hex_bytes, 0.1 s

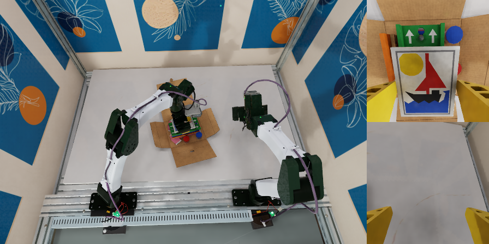R 283 817 533, 17 70 70, 98 -19 -5, 93. L -19 866 501, 18 98 2, 26 -3 -97, 75. Camera 956, -2 86 50, 100 2 0

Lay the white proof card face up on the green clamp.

8008008008008008000017FD8028078008008004F0
